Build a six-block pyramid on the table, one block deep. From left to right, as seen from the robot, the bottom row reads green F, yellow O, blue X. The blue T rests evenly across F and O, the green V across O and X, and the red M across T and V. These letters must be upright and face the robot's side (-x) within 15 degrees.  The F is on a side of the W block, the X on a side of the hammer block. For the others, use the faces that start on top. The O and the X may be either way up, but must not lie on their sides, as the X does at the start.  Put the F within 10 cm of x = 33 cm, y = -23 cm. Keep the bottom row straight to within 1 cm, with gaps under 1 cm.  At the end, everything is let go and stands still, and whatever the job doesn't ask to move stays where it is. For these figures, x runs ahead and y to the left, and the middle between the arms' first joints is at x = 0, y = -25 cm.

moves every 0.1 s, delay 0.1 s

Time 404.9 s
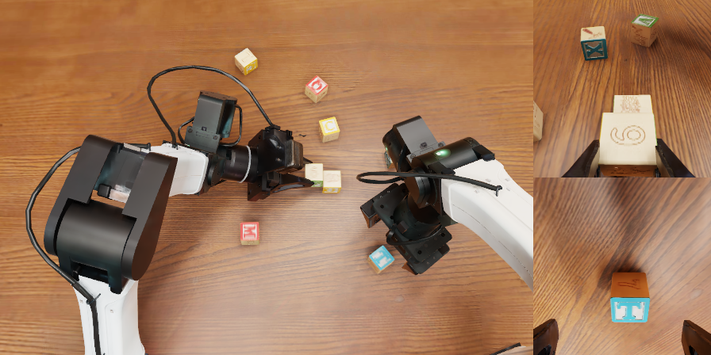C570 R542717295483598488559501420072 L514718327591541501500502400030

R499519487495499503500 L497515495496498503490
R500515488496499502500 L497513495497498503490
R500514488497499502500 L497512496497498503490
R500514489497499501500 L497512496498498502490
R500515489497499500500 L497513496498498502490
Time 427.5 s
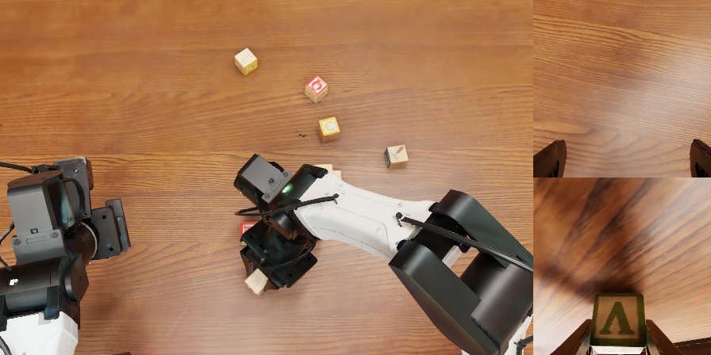C570 R492725283466588466572501430028 L435693302490583555598500518071

R497503491497500500490
R498503492497499500490
R500503495
R501503497
R501503499
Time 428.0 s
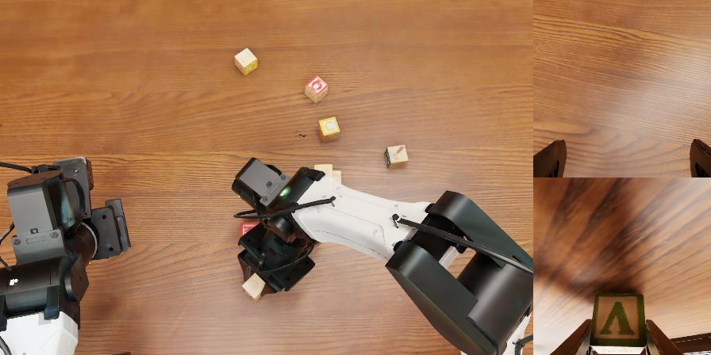C570 R491725281465586464572500430028 L435693302490583555598500518071

R502503500
R502503500
R502503500
R502502500
R502502500
R501502500
R501502500
R501502500
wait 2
R501502500
R501502500
hold
R501502500500500499540
R501502500500500499540
R500498501501500500528
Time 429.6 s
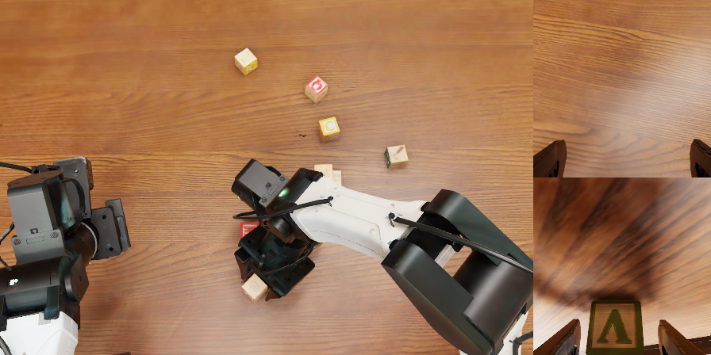C570 R492728280468587463572497431066 L435693302490583555598500518071

R496491503502500502506
R496491503501501503500
R495491503502501503500
R496491503501500503500
R497491502
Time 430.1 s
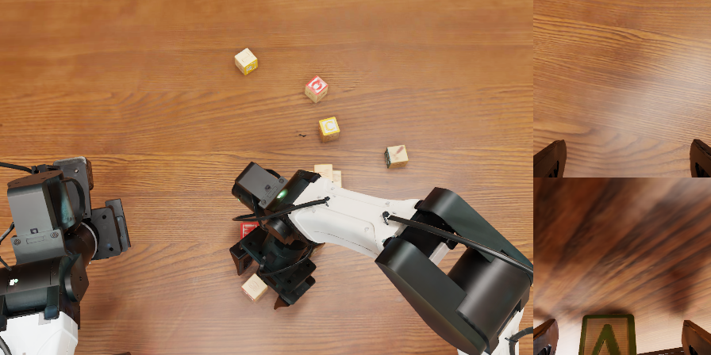C570 R492727280467587463572498431072 L435693302490583555598500518071

R498486505
R500481507501501502500
R504473512502500502500
R504468517505497502500
R510468526509493502500
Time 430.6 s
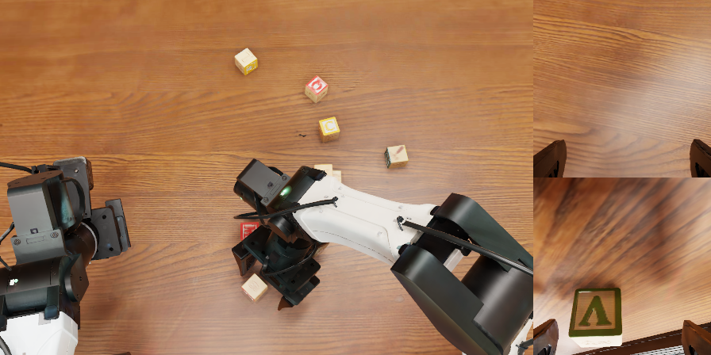C570 R495721280469587462573496432072 L435693302490583555598500518071

R516473532513489501500
R522479535515487500500
R525483537517485499500
R528485538517484498500
R529486539517483498500
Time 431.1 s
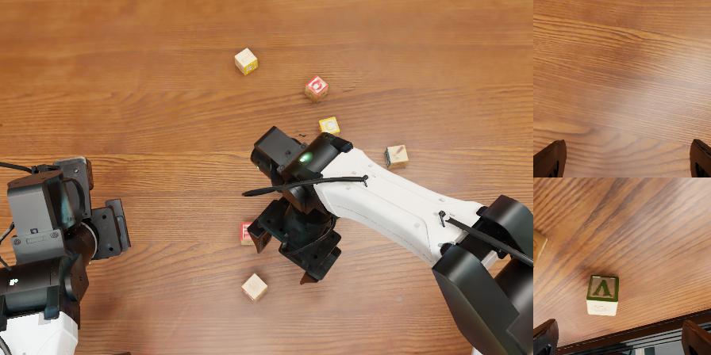C570 R504712289476592470582502442072 L435693302490583555598500518071

R530488539517483498500
R531490539517483497500
R533491538517483496500
R533491538517483496500
R534492538517483496500
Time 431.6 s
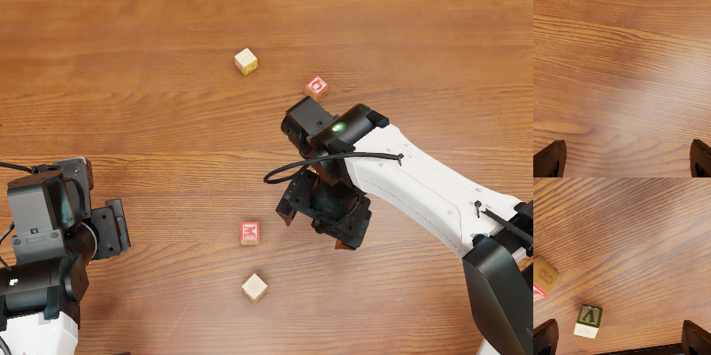C570 R516710301483597482591508459072 L435693302490583555598500518071

R534492538516483496500
R535494537516482495500
R536496536515482494500
R536498536516482494500
R537500535515483494500
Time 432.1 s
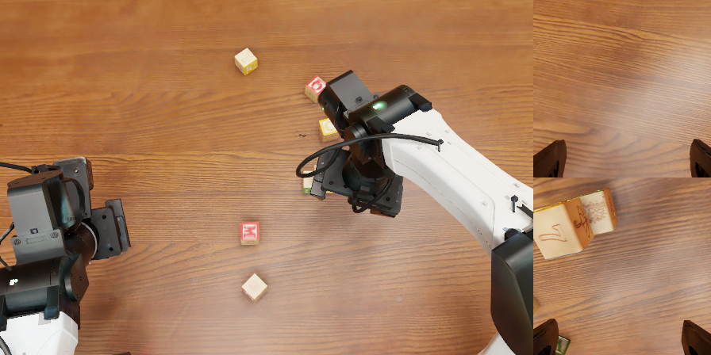C570 R530708315490599500598510481072 L435693302490583555598500518071

R539503532514483493500
R540506529513483493500
R529506518508487494500
R527506515507488494500
R524506516507489494500
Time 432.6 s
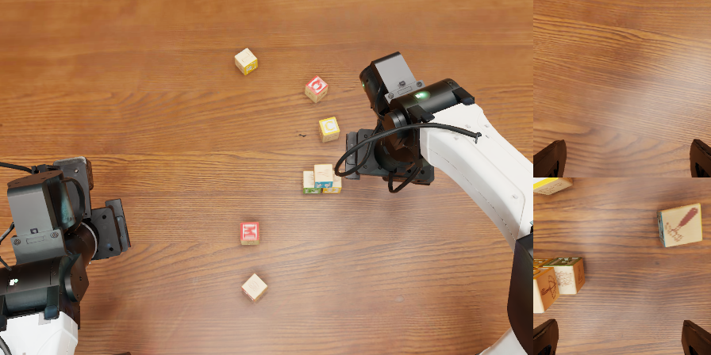C570 R540709324493599512600508498072 L435693302490583555598500518071

R526506517507490495500
R520505511505493495500
R518505509504494496500
R516505508504494496500
R517505509504495497500
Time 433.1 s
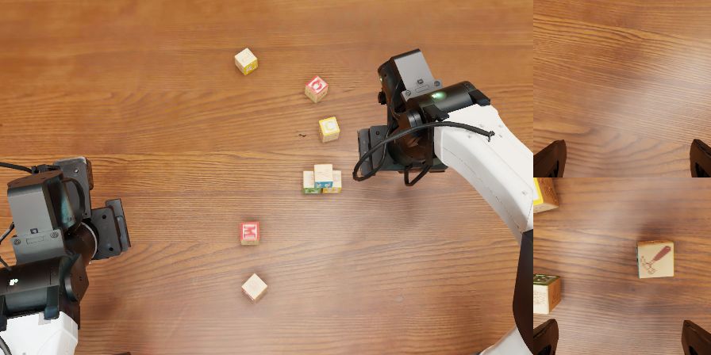C570 R545710329494598519600504508072 L435693302490583555598500518071

R515505507504496497500
R514505507503497497500
R514505506503497497500
R514505507503497497500
R514505505502497497500
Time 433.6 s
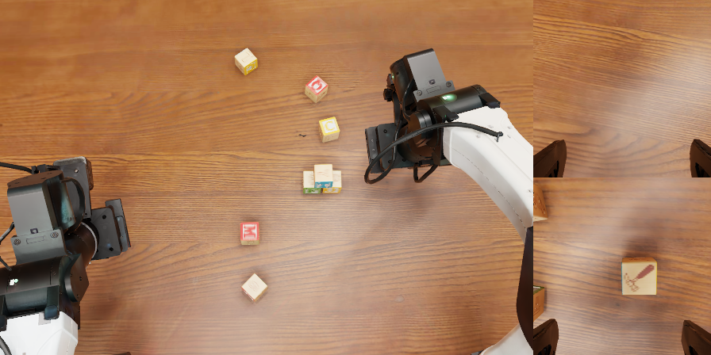C570 R549711332495597524599502514072 L435693302490583555598500518071

R511504504501499497500
R509504502
R508503502
R507503501
R507504501
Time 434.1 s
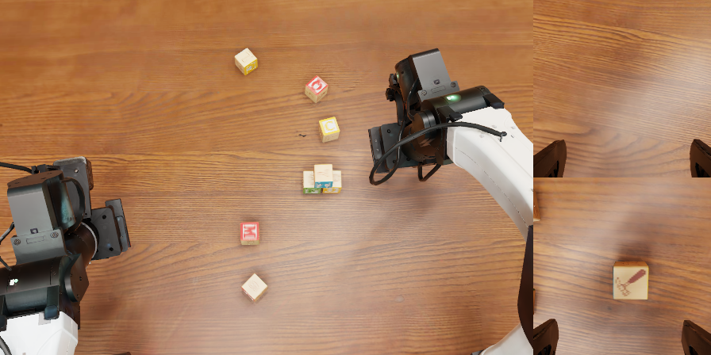C570 R550711332495597524599501515072 L435693302490583555598500518071

R507504501
R506503501
R504502500
R502502500
R501502500
hold
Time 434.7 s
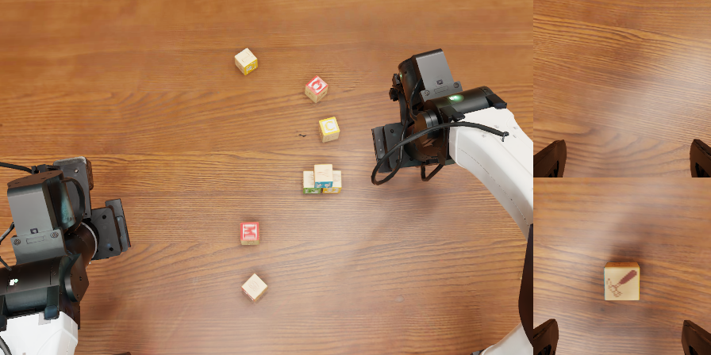C570 R551712333497597525599500514072 L435693302490583555598500518071

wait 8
R499512504
R499521507
R500522504
R501521500
R500517502
R499516501
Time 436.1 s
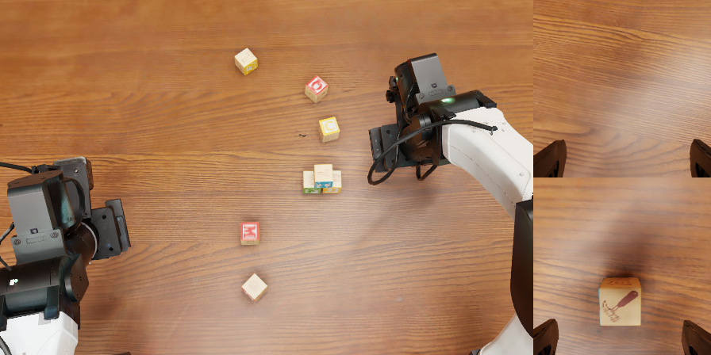C570 R551719336497597526599500514072 L435693302490583555598500518071

R500516499
R500511499
R500510499
R500510500
R500511499
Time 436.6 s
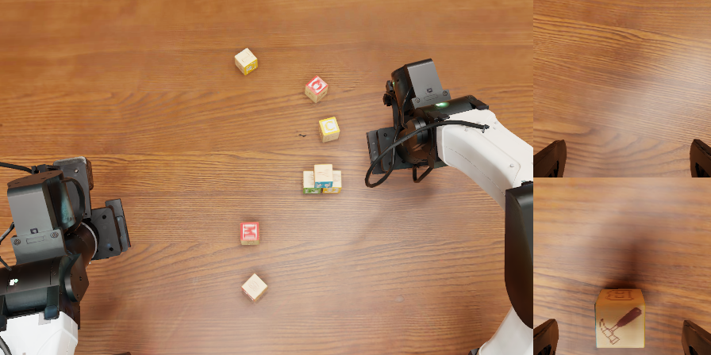C570 R551723336497597526599500514072 L435693302490583555598500518071

R500512499
R500509499
R500507499
R500504498
R500503499
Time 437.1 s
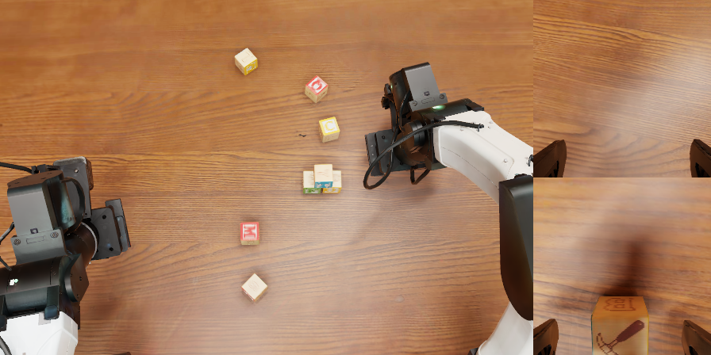C570 R551726336497597525599500514072 L435693302490583555598500518071

R500503498
R500502499
R500502499
hold
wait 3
R500500500500500500460
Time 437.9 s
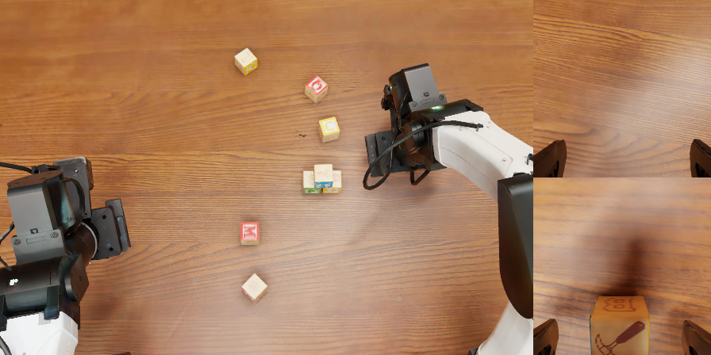C570 R551726336497597524599500514072 L435693302490583555598500518071

R500500500500500500460
R500500500500500500465
R500500500500500500483
R500500500500500500487
R500500500500500500488
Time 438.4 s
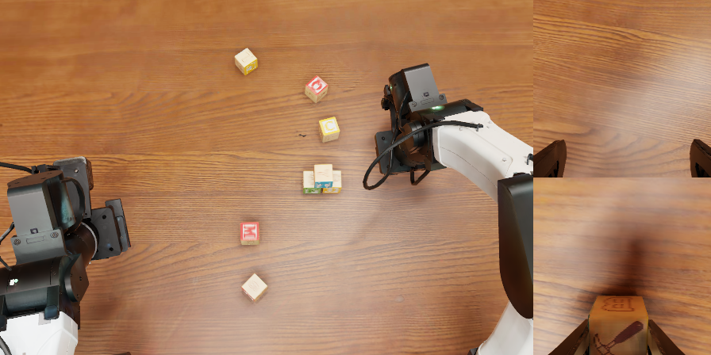C570 R551726336497597524599500514029 L435693302490583555598500518071

R500500500500500500488
R500492500
R500483500
R508475496501495501490
R515467496502490501490
R523464494504485502490
R526466491505481503490
R527475486504478503490
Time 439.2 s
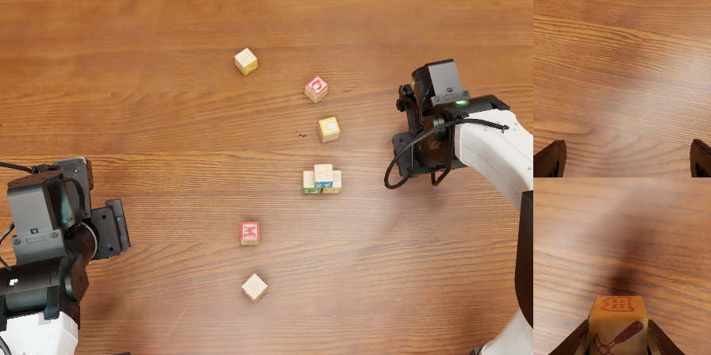C570 R560719332497598522597498522029 L435693302490583555598500518071

R527481483503476502490
R526486481503475502490
R526488482503475503490
R526491482503475503490
R526494483504475503490
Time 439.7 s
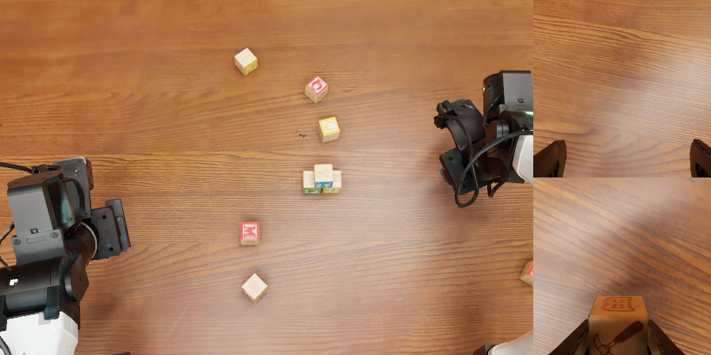C570 R575717324491598519590500544029 L435693302490583555598500518071

R525498483504474503490
R521500485504475503490
R512498490504479503490
R506503492504483503490
R502507494503486503490
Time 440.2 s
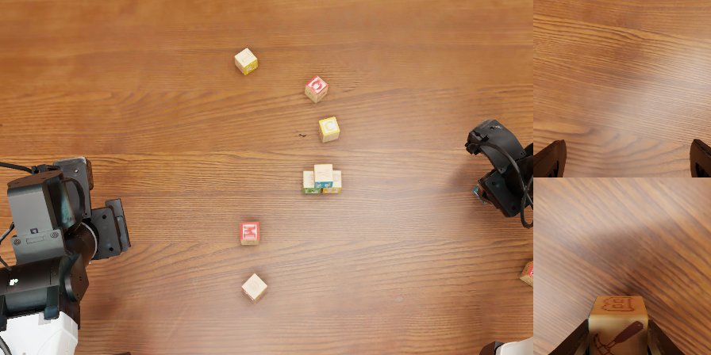C570 R586719319486597518577499564029 L435693302490583555598500518071

R502510494502489503490
R501509497502491503490
R499505498501494503490
R497505500501496503490
R496505502502498503490
